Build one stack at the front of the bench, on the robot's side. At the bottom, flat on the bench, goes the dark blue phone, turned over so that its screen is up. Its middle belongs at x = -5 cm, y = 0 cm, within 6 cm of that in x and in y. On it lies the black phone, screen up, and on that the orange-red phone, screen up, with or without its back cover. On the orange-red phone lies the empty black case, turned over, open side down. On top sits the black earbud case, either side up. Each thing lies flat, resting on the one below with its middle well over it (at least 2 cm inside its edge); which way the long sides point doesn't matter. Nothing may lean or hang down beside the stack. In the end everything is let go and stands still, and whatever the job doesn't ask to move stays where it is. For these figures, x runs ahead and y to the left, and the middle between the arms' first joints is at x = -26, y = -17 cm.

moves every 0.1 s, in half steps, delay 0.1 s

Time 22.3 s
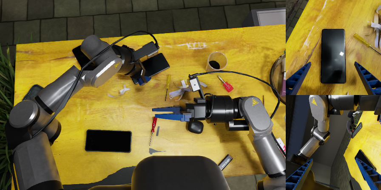C575 R507703291400496497495594534100e602704234 L500742344544586523547500412100e427677279

R504498502
hold
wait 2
L514516507
L531532514
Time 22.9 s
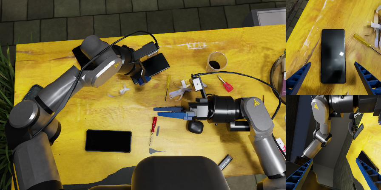C575 R508702291400493498493594532100e601705233 L500743344544586523547500412100e428677279

L533538510
L520536507
L508528503
L504522498
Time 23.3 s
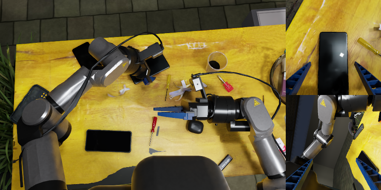C575 R508702291400493498493594533100e601705233 L504750346545586524547500412100e434680280

L502512500500502500460
L502506498500502502460
L502502500500502500460
L502500498500502500460
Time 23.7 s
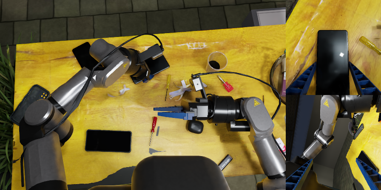C575 R508702291400493498493594533100e601705233 L504752346544587523547499412072e435681280

L502500500500500500460
L502500500500500500460
hold
L502498500
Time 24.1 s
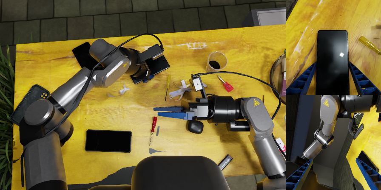C575 R508702291400493498493594533100e601705233 L505752346545587523547499412072e435681280

L502492500
L502488500
L502490502
L500492502
L500494502
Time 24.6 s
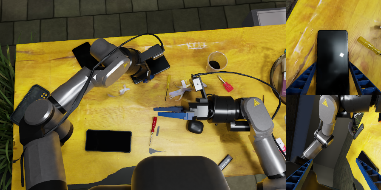C575 R508702291400493498493594533100e601705233 L505751345544587523546499411072e435681280

L498496504
L498496504
L500496502
L500496502
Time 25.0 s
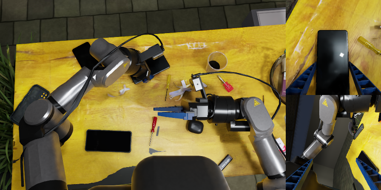C575 R508702291400493498493594533100e601705233 L505751346544587523546499411072e435680280

hold
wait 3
L500484500
L500468500
L488454477502506500490
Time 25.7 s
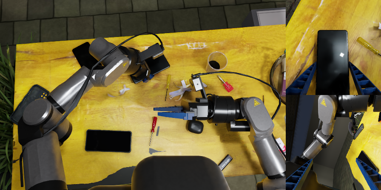C575 R508702291400493498493594533100e601705233 L505749346545587523547499412072e433679280

L477448451502510500490
L454464417500516502490
L443480392498522502490
L434496380498524500490
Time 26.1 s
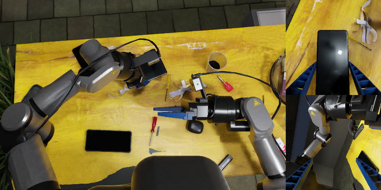C575 R508702291400493498493594533100e601705233 L499739333546586519538500407072e420676276

L436500380500524500490e409504430
L436504378498524500490e417502425
L438506378498524500490
L436508380498522500490
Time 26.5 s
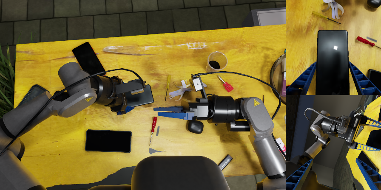C575 R508702291400493498493594533100e601705233 L486738309549586510520500402072e402675262

L436510380498522500490
L438516384498520502490
L443520388498520502490
L454528407498516500490e467474430
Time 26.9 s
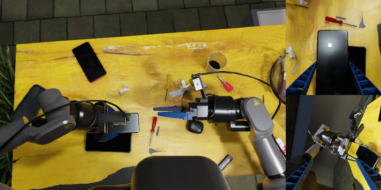C575 R508702291400493498493594533100e601705233 L474740285550586502503501400072e389668246

L461534426498512500490e478486443
L479534459498506500490
L491534483
L500526494
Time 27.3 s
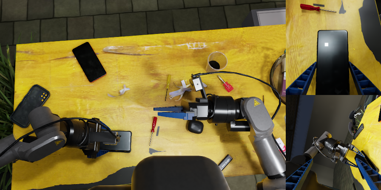C575 R508702291400493498493594533100e601705233 L467746273550587499496501400072e385665237

L500520494
L502510496498500500529
L502506496498500500529
L500504496500500500524
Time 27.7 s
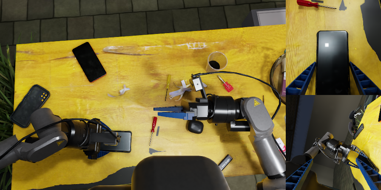C575 R508702291400493498493594533100e601705233 L467749273550587498496500400086e385667236

L500504496500500500506
L500504496
L498504496
L498504496
L500502498
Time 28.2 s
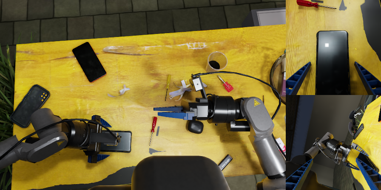C575 R508702291400493498493594533100e601705233 L467749273550587498496500400100e385667236

hold
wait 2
L500480502
L498458502
L487452541507514510500
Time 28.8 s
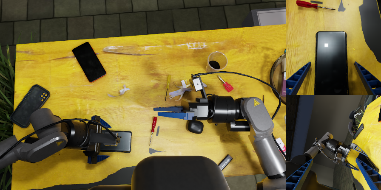C575 R508702291400493498493594533100e601705233 L467747272550586498496500400100e385666238

L477458576511526519500
L477466610517534521500
L474478620518538523500
L474488622518538525500
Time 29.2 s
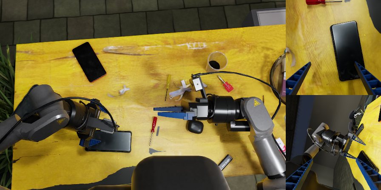C575 R508702291400493498493594533100e601705233 L462740288537593496475505403100e390666248

L474490622518538525500
L472494620518538527500
L470496620518538527500e559476572
L472498620516538527500e560470566
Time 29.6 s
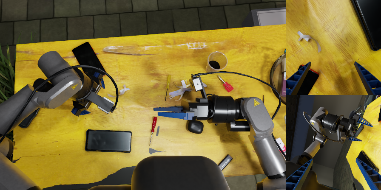C575 R508702291400493498493594533100e601705233 L455739313517598500447509416100e401668265

L468498622518536527500
L471500614516536525500
L471502608516534525500
L476502594513528521500e556480536
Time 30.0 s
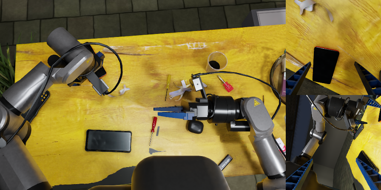C575 R508702291400493498493594533100e601705233 L447740340497599511422505438100e415664277

L481504581511524517500e550480531
L484510555507516514500
L492518533505510508500
L497512514502506502500
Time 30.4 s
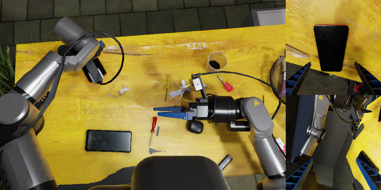C575 R508702291400493498493594533100e601705233 L444742353490598518414500449100e423663281

L500504504
hold
hold
hold
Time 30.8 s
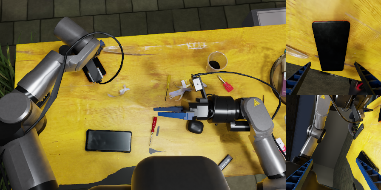C575 R508702291400493498493594533100e601705233 L444743353490598518413500450100e424664282

hold
L502520500
L504538500
L502542498
L500536498
L498526500
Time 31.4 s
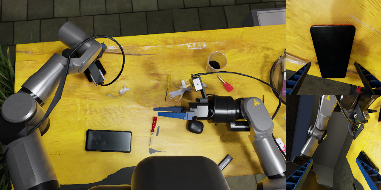C575 R508702291400493498493594533100e601705233 L445749353490598518413501450100e425666282

L498518500
L498510500500500502460
L498504498500500502460
L498502500500500500460e500490502
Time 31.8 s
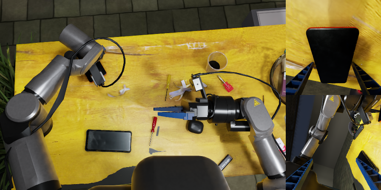C575 R508702291400493498493594533100e601705233 L444752353490598518413500450082e427668282

L498502500500500500460e500488502
L498500500500500502460
L498500500500500500460
hold
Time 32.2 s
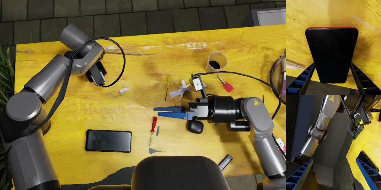C575 R508702291400493498493594533100e601705233 L445752353490598518413500450077e427667282

L498498498
L498492498
L498488500
L500490502
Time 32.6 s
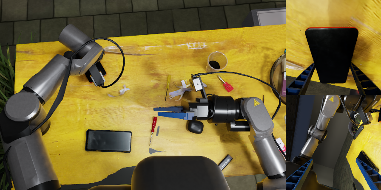C575 R508702291400493498493594533100e601705233 L444752353490598518413500450077e426666282

L502492504
L502494504
L500494504
L502494504
L502494504
L500496502
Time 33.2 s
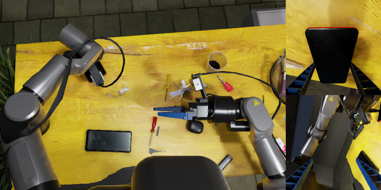C575 R508702291400493498493594533100e601705233 L444752353490598518413500450076e426666282

hold
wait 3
L500484500
L500468500
L508452475502490500490
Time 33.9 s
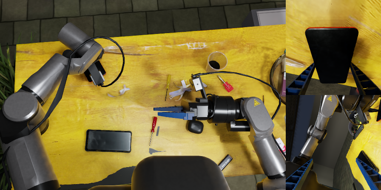C575 R508702291400493498493594533100e601705233 L444749353490598518413500450076e425664282

L517444447500480500490
L526456412500470502490
L535470387502462500490
L538486373500462500490e469462484
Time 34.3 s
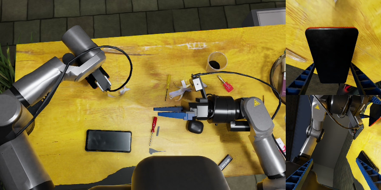C575 R508702291400493498493594533100e601705233 L448740339486598516426500433076e418658279

L532492372498460500490e481462491
L532494374498462502490
L534496374500460502490
L536500371500460500490
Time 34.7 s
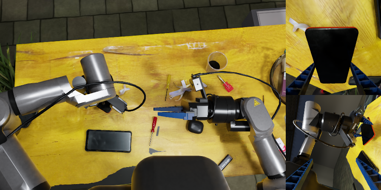C575 R508702291400493498493594533100e601705233 L456738312482598511451500413076e414653278

L536502371498460500490e517488509
L538508375498462500490e527486516
L534512382500464500490
L528520402498472500490
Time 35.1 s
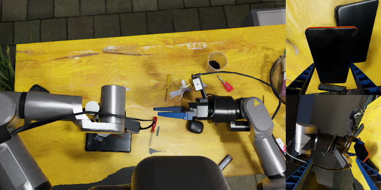C575 R508702291400493498493594533100e601705233 L463738286480598505482501402076e418652279

L521528420498480500490e535506516
L511532455498488500490e529496512
L501532486
L498524500
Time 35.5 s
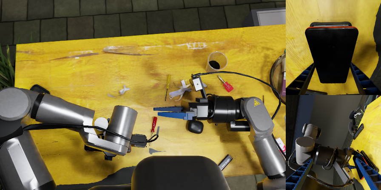C575 R508702291400493498493594533100e601705233 L467744273480598501495500400076e423653282

L500518496
L502510498500500500525e520472507
L502506496500500500525e523460509
L496500502502500502521
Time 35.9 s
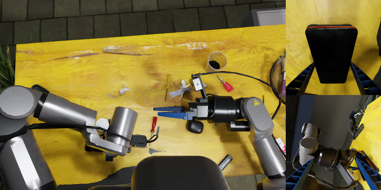C575 R508702291400493498493594533100e601705233 L467747273480598501496500400088e425652283

hold
hold
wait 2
L500480500
L498458500
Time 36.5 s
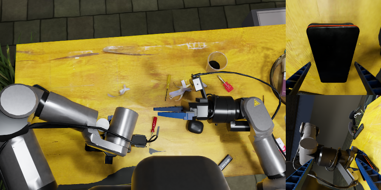C575 R508702291400493498493594533100e601705233 L466746272479598501496500400100e425648283

L463454522502486496500
L428460539504470494500e416436447
L403476548506458494500e403444428
L391486555506456494500
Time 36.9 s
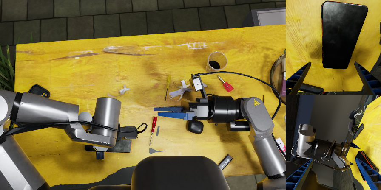C575 R508702291400493498493594533100e601705233 L457738277482598499510501400100e414640276

L385496552504454494500
L385500552504452494500
L385504550503452492500
L385506552505452492500
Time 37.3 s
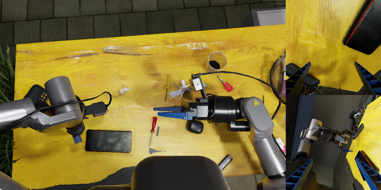C575 R508702291400493498493594533100e601705233 L431737290489599498544503410100e397636259

L383506550506454494500
L385508550504454494500e476518466
L389510549504454494500e483522479
L393510547503456492500
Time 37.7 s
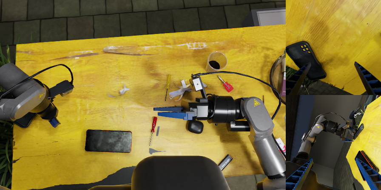C575 R508702291400493498493594533100e601705233 L408739301495600498571502429100e391638251

L406510540504462494500
L420510535504468496500
L449518523502478496500
L467524514502486498500
